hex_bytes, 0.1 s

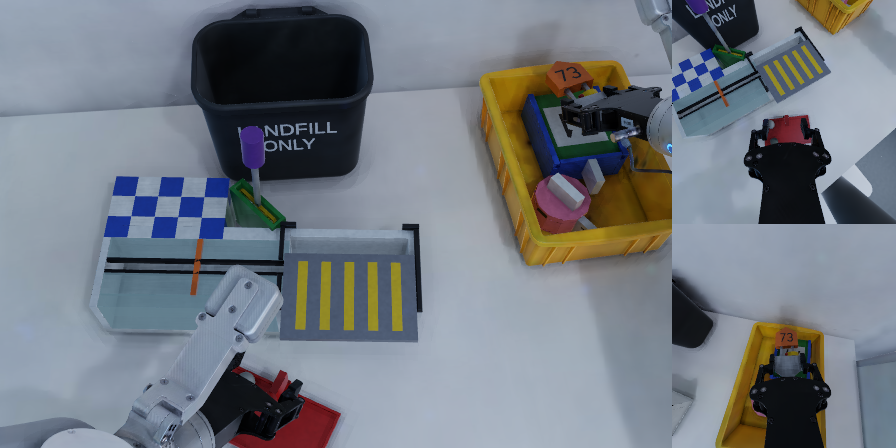R 286 626 530, -23 64 74, 95 -3 32, 46. L -68 636 217, 34 74 58, 86 1 -50, 55. Camera 744, 0 86 51, 100 0 0

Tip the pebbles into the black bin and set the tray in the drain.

7D380882D7E9805809FF77F080D8178377FC7CE328
